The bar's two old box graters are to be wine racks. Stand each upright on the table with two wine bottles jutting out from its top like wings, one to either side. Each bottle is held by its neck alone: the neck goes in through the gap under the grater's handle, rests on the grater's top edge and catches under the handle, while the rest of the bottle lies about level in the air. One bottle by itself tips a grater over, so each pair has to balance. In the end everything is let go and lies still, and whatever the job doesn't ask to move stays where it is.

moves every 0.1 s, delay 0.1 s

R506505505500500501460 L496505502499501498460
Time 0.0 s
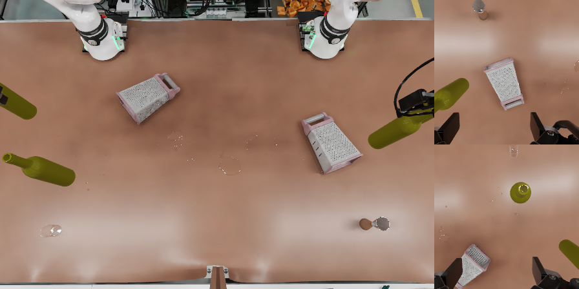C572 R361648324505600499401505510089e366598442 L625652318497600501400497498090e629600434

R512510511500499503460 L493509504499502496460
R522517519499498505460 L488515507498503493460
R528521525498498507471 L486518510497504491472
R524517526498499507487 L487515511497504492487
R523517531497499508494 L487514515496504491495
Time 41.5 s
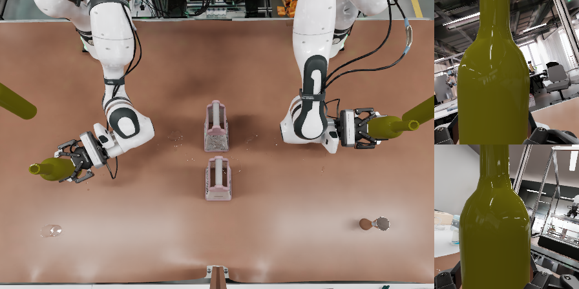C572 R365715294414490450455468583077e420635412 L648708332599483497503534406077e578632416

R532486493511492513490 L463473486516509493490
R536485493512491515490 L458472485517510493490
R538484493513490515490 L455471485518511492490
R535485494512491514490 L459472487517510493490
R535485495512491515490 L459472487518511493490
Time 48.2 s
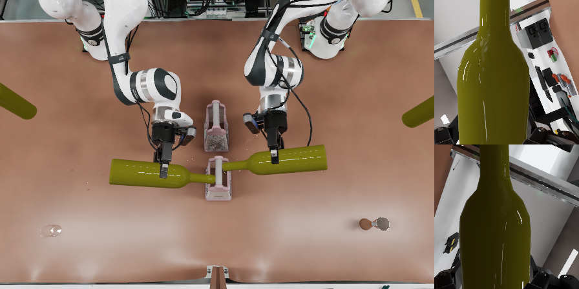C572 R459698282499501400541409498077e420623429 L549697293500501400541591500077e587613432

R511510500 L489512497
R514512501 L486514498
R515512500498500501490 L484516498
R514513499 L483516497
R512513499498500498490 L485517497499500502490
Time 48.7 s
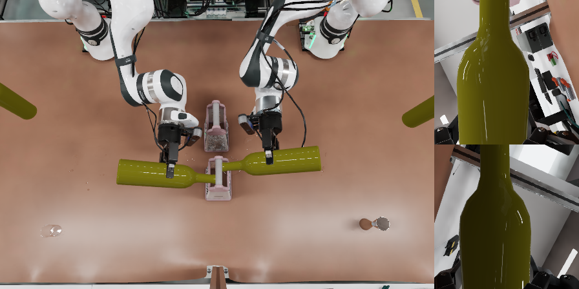C572 R465701283499501400541409499077e422626429 L544700293499501400540592500077e584615432

R508514498499500496490 L487518496499500504490
R502517498499500491490 L494521496499500509490
R496519498498501488490 L500522496499500512490
R494516498498501489490 L504520497499500511490
R493514499498501490490 L506517497499500511490
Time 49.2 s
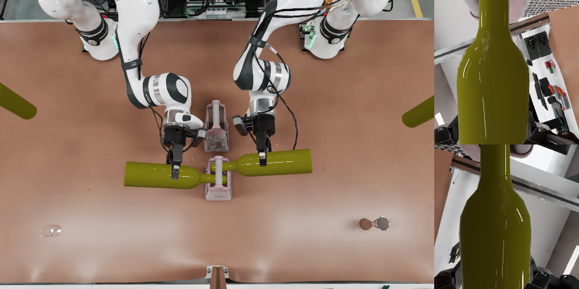C572 R467706283499501400532405499077e425629427 L541705293499501400531595501077e581618430

R493513500498500491490 L506516498499500510490
R492513500499500491490 L507516498498500510490
R492512500498500491490 L506515498498500509490
R492512500498500492490 L506514499498500509490
R492511501498500492490 L506514499498501509490
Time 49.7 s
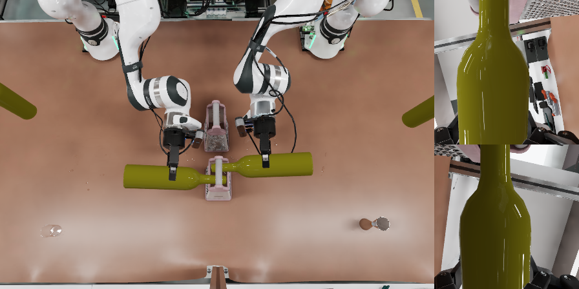C572 R465709282499502400521402498077e425630426 L542709292500502400520598502077e580620429

R494509501498499494490 L505512499498501507490
R495506501498499496490 L504509499497501504490
R495504501 L503506499497501502490
R496504501 L503506499497501501490
R496504501 L503506499
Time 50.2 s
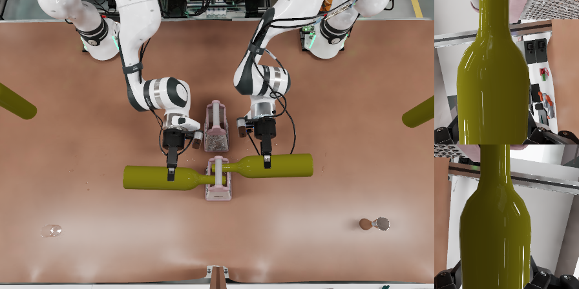C572 R465710282498502400517401498077e425631426 L543710292500502400515599502077e580621428

R496504501 L503505499
R496504501 L502505499
R496504502 L502505499
R495504502 L502505500
R495504503 L502505500
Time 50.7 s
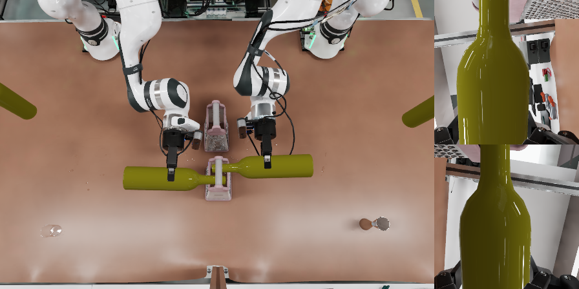C572 R465711282500499400516401501077e426632426 L543710292500499400514599499077e579622428

R496503503 L502505501
R496503502 L502505501
R496503502 L503505501
R496503502 L503505501
R496502502 L503505501
R498501501 L501502501
R500500500 L500500500
R500500500501501500514 L500500500502500499514
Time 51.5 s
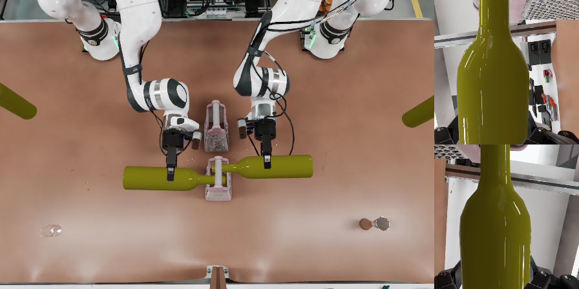C572 R465711282500499400515401501077e426632426 L543710292499498400514599498077e578622428

R500500500501501500513 L500500500502500499513
R500500500501501500513 L500500500502500499513
R500500500501501501508 L499500500502500499507
R504498501 L497498501
R506498502 L495497502
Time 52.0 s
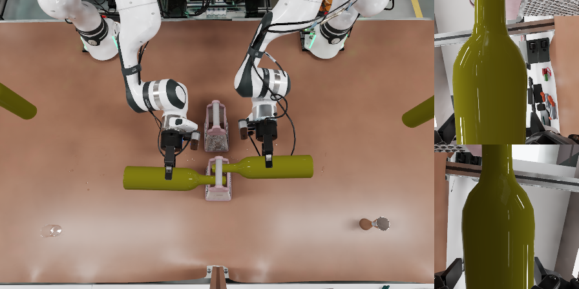C572 R463711282499499400514401500090e426632425 L544711291500499400514599499090e578622428

R506498502 L495496502
R505497501 L495495502
R504496500 L496495502
R504496500 L497495502
R502497499 L499496502
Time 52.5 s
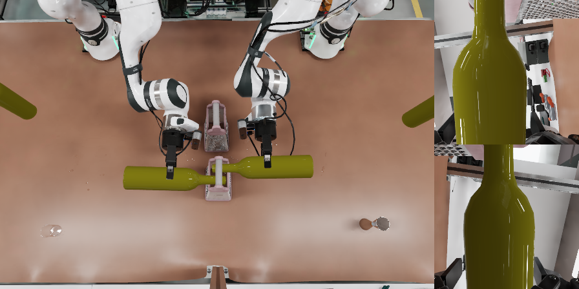C572 R464711282499500400515401500090e426632426 L543711291499500400515599500090e578622428

R501499504 L500497506
R500500508 L502498510
R500501519 L503500520
R499501529 L505501530
R492501541499501499500 L509501541499498501500
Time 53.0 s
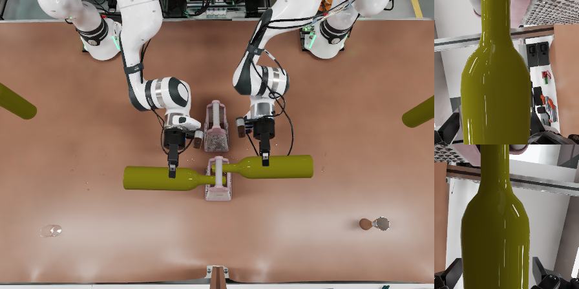C572 R466711285500500400515401500090e426630428 L541711294498501400515599500090e579621430

R485499549498501498500 L514498549497497502500
R483499540 L515497540497496503500
R474499538497502495500 L521496538496495505500
R465498535495504492500 L526495535494493508500
R465498530494504492500 L526496529494493508500
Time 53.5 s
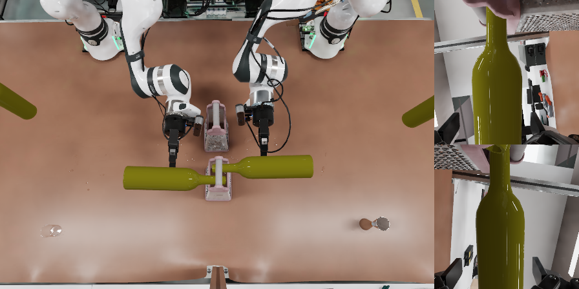C572 R463711298497497400514401503090e425626434 L543710307500498400514599498090e580617435

R459499527493504490500 L529496526493493510500
R455499523491504489500e494491505 L532496522491492512500
R451498521490505488500 L535495520490491513500
R448498519489505487500 L536495517489491513500
R448499518489506486500 L536496516488491513500
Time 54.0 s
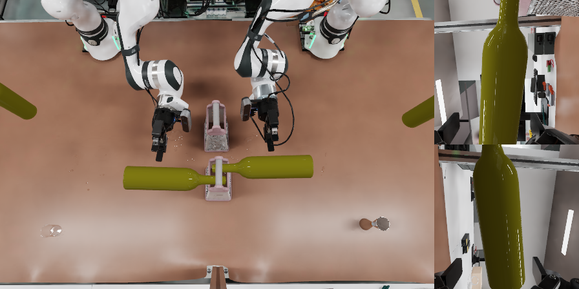C572 R447711305490487401503401513090e424624436 L552709313509490401503599490090e580616437

R448499517489505486500 L537497514488490513500
R462499513491503489500 L528500511490492510500e491509496
R462500512491503489500 L527501510489492510500e489511495
R459500512490504488500 L530502510488492511500
R454501512488505487500 L535503510488491512500
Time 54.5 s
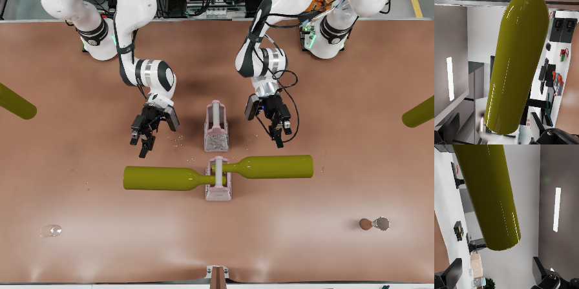C572 R431710309479479404491403523090e424625436 L561707317520481404492598479090e579617437

R464502509490503490500 L530505508490492509500
R463504509490503490500e504508491 L531505508490492509500
R461504510489504489500e504510489 L533504509489491510500
R454504511488506488500 L536503510487490512500
R465504508490504491500 L528503508489492509500
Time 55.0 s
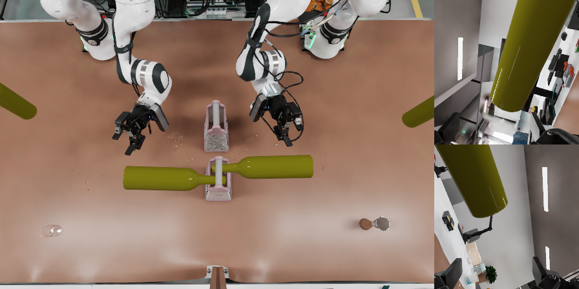C572 R416710313467473410481408535090e425626434 L571706320532475408483594469090e577620436

R465504509490504491500 L528504508489492509500
R462504510489504490500 L530504508488490510500
R457504512488505488500 L534503509487489511500
R453505513487506488500 L536503509486488512500
R451505514487507488500 L538504509486488512500
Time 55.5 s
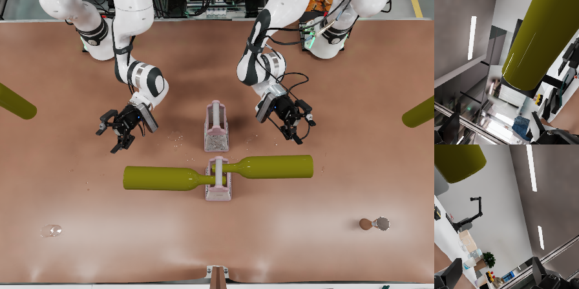C572 R401711316455469416473415546090e425627431 L582706323545471415476587458090e575622435

R453505514487507489500 L537505509486488511500
R454505514487507488500 L538505510486487511500
R453505515486508488500 L539506511486487511500
R456504514487507489500 L537506511486487510500
R456504515487508490500e496506483 L539506512486487510500
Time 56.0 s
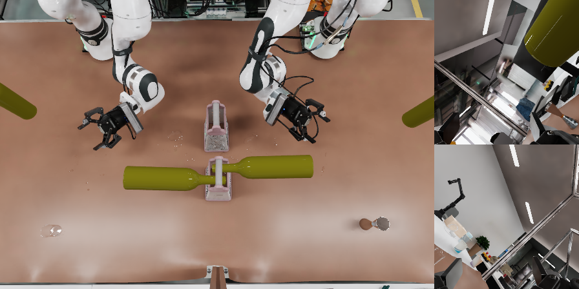C572 R383713321438468428468427560090e425629427 L595707326561470427471577444090e575624432

R455505516486509489500e494505482 L541507514485486510500
R459505515487509490500 L538507513486487509500
R459505515487510490500 L540507514486486509500
R459505515487511490500 L543508515485484509500
R466504512488509491500 L538507513486486507500
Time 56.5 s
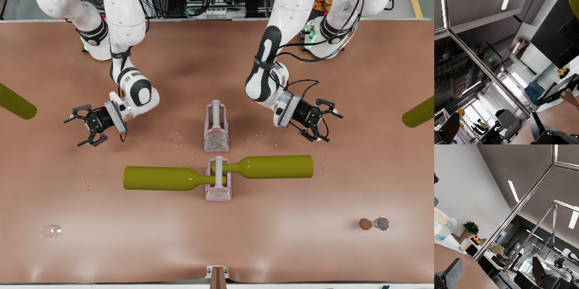C572 R367715328424469443469439573090e422629423 L609708330576472441471566430090e575625428

R466505512487510491500 L541508513486485507500e500513479
R464506513487512490500 L544509515485484507500e502513478
R468506511488511491500 L540509515487485506500
R468508511488511491500 L541510516487485506500
R467509512487512491500 L542512517486484506500
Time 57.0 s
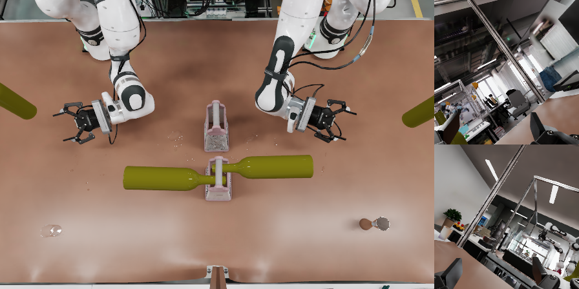C572 R354717334412473460476451584090e420629419 L624710333588476459477554419090e578626423

R470509511488511492500 L538512517487485505500
R470509512488512493500 L541513516486485504500
R469509513487513493500 L544515516486484504500
R472509512487513494500 L542515515487485504500
R472509511487513495500 L544517515487484504500
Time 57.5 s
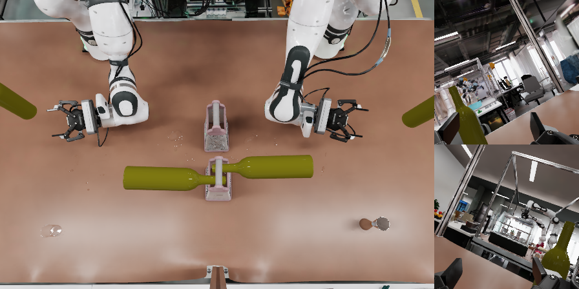C572 R344720341404480480488462592090e416629414 L639713338595480478488541410090e581627417

R472510511487513495500 L545518515486484504500
R473510511487513496500 L543518515487484504500
R473510511487513497500 L544520515487484503500
R473510512486514498500 L545520516486484503500
R475511511487513499500 L544520516487484502500
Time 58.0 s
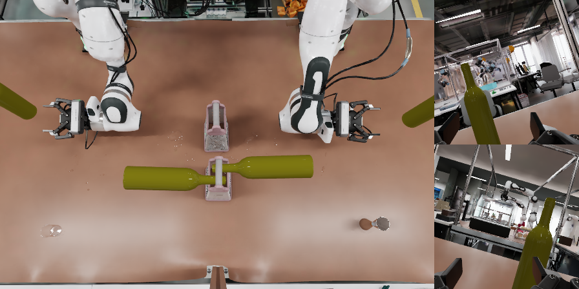C572 R335723348401487501504473596090e413629410 L655718343599487498502528404090e585628411

R475511511487513499500 L544521517486484502500
R476512512486513500500 L545521517486484501500
R476511512486513500500 L544521517487484501500
R475511512486513501500 L545521517487484500500
R474511513487513501500 L545521518487484500500
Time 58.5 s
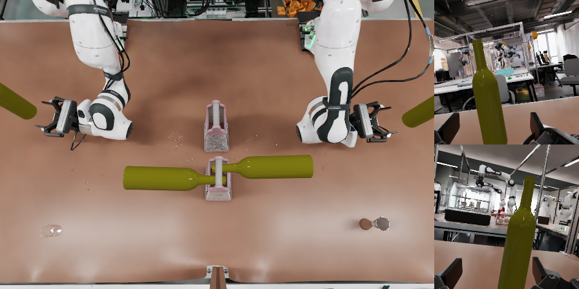C572 R328727355402495521521485596090e409630406 L671723347598494517517515403090e591630405

R474510512488513502500 L543521517488485500500
R471509513489511502500 L544519518489486499500
R470508513490509503500 L542517519490488499500
R470507513491508503500e501511492 L539515519492490498500e503517485
R477505509493505504500e507512495 L526512515494492497500e496517490
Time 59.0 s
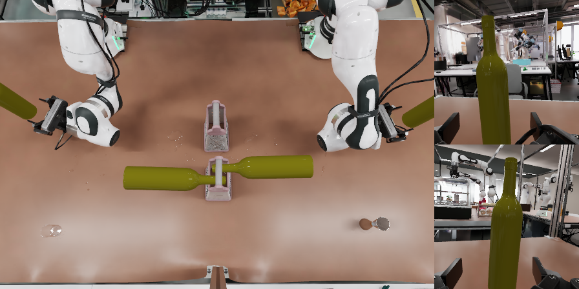C572 R320730360407501536536493593090e406631403 L687728352595501531531506405090e596632400

R478503508494503505500 L521509515496494496500
R480501508495501505500 L518508515497496496500
R480500509496500505500 L517508515497496496500
R480500510496500505500 L518507516497496496500e492514495
R482499510497500505500e512509501 L516507517497496496500e491514495
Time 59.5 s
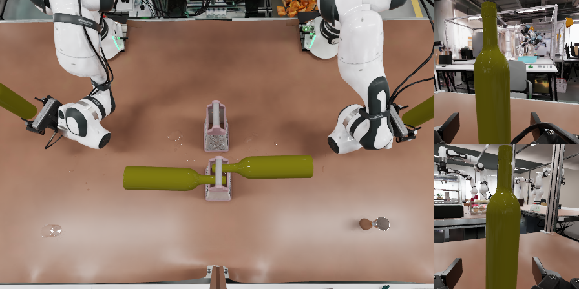C572 R315731362408503540540495592090e405632401 L694730353594503534534503406090e597634398

R483499509497500505500e513510501 L515506517498496496500
R484498508497499505500 L512504516499497495500
R485497507498498506500 L510503516499498495500
R485497508499498505500 L510503516499498496500
R485497507499499505500 L510503516499498496500e485513499
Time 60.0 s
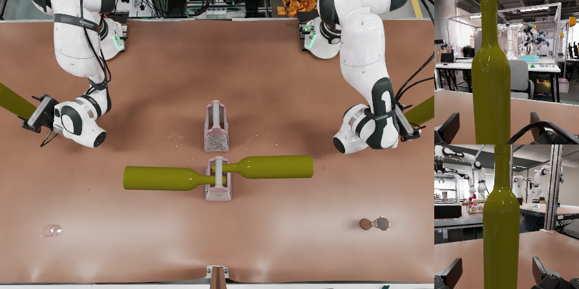C572 R311732364409504541540497591090e406633402 L698731355594503535535503406090e597635397

R486497506499499505500e514511501 L509502515499498495500e485513500
R488496504498498505500e514511501 L506501514499498495500
R490496503499498506500 L503501513500498495500
R493496503500498506500 L502502513500498495500
R494497503500499505500 L502502513500498496500
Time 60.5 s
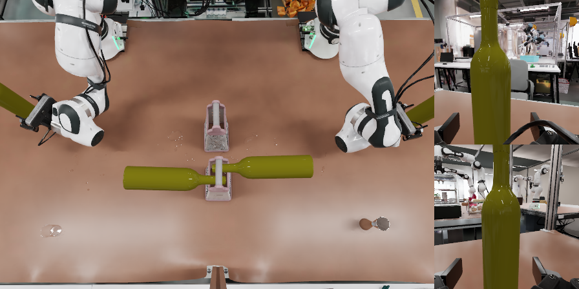C572 R310732365409503540540498592090e408634402 L699731355594503535535502406090e596636397

R493497503499499505500 L502502513500498496500
R493497503499499504500 L502501511500498496500
R495498502499499503500 L501501507499499497500
R498499502 L501500503
hold
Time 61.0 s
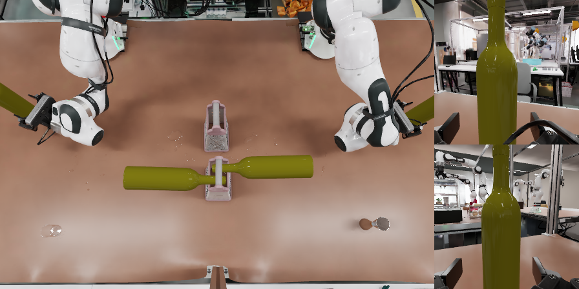C572 R308731365408500540540499592090e410636402 L700731358593500536536501407090e594638397

hold
hold
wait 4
R493501501 L505501501
R487501502 L511502502
R476501507 L522502506
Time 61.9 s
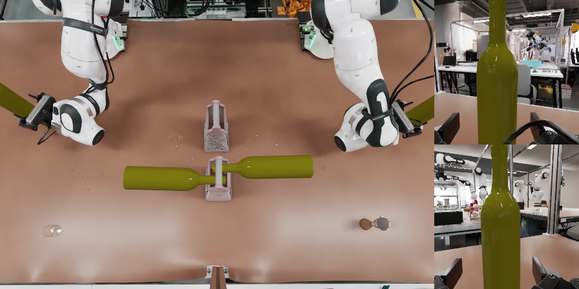C572 R307731366408500539539500592090e410636402 L701731358593500536536500407090e594638397

R467501511 L532503511
R459500514e496506493 L540503514e506507493
R456500515e497508492 L544502515e505509492
R460499513 L541501512502502498500
R465499511502498502500 L536500509503503498500
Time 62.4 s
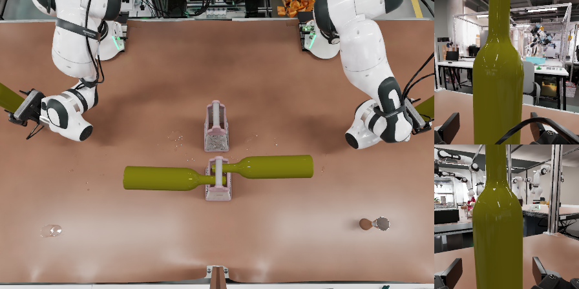C572 R294731372409502541541501591090e408636400 L712731364592503539539498408090e596639396

R472500507502498502500 L529501505503503497500
R477500505502498502500 L525501503503503498500e498514493
R481500502e506514494 L520501501503503498500e495515494
R484499500e509516496 L517500500503503498500
R488498500502498502500 L513499501503503497500
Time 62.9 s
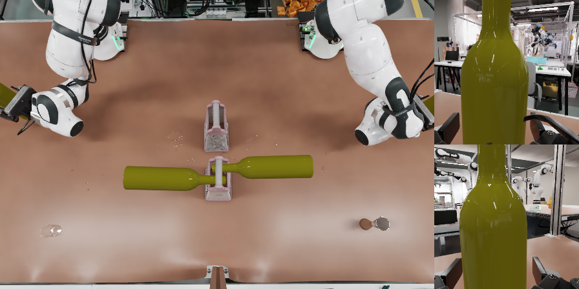C572 R286732375409502541541501591090e408638399 L720732366592503539539498408090e597640394

R492497500502499502500 L510499502503503498500
R496497500503499502500 L507499501503503498500
R498498499e509510500 L506499500503503498500e491510499
R498498499502499501460e511511501 L505498499503503498460e489512499
R497499499502499501460 L505498499503503498460
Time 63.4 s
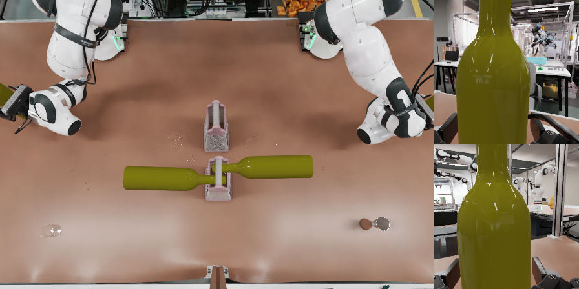C572 R285731375408501540540501592089e409640398 L721732367592503539539498408088e596642394

R498499499502500501460 L504499500504502498460
R498499499503500501460 L503499500504502498460
R498499499503500501460 L503499501503501498460
R498499499502500500460 L503500501503501499460
R501493499 L500494502
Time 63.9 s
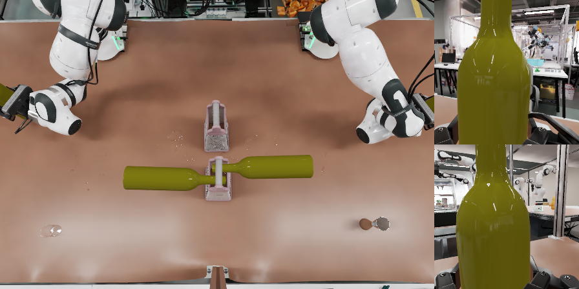C572 R284731375408501539539501592077e411641399 L722731367593500537537499407077e594644394

R504488500 L497489502
R504478500e508492512 L496479502
R503469501e508486517 L496470501e492483515
R502467502 L497467501e492480516
R502470504 L496468502
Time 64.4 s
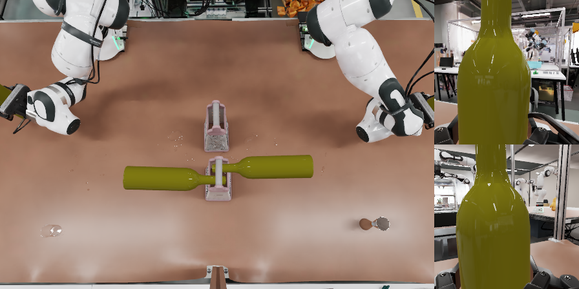C572 R285726374408500538538500592077e413641401 L722727366594499535535501406077e591644395

R503481505 L496478504
R503488506 L496487506499498502490
R502493506 L496493506499497503490
R502494506 L497495506499497503490
R502494506 L497494505499497503490
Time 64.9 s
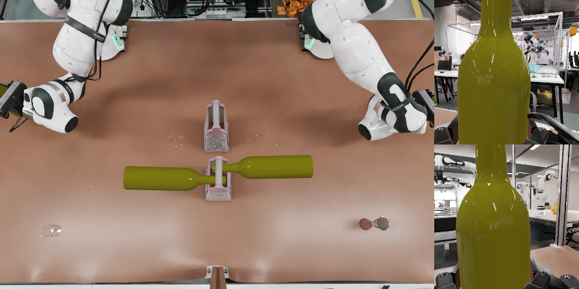C572 R285722374407499538538500593077e415640404 L722723366594497534534500406077e589643397

R502494505 L497494505499497503490
R502494504 L497494504498497503490
R503495503 L497495504498498502490
R503496501 L497496502
R501497499 L498498501
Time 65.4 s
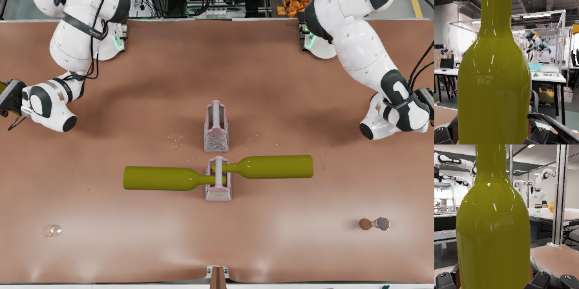C572 R285721376408501540540500592077e414637404 L721722367593500536536500407077e590641398

R500498498
R499499498 L501500498
R498499499 L502500498
R498499499 L502500497
L502500497
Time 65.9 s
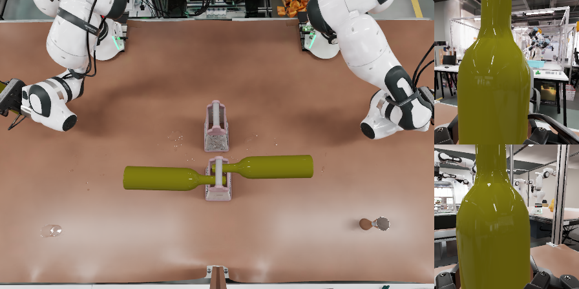C572 R286721375408501540539499592077e413635405 L721721368593501537537500407077e591638399

L502500497
L502500497
L502500497
L502500498
L501499498
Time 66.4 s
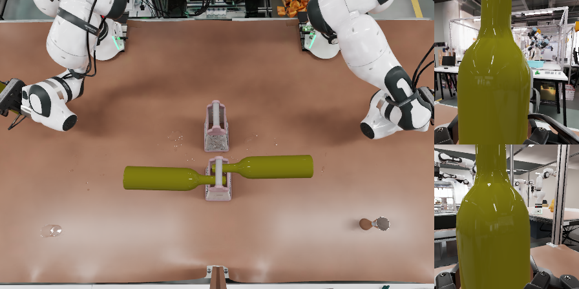C572 R286721375408501539539499592077e413635405 L721721368593501537537501407077e591638399

L501499498
L501499498
L501499498
L501499498
L501499498
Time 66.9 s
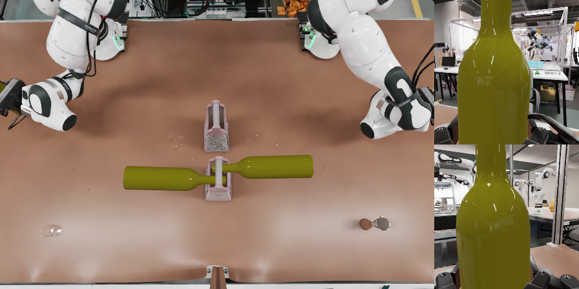C572 R285721376408501539539500592077e413635405 L721721368593500537537501407077e591639399

L500499497
L500500498
R500501498
R500501498
R501502498
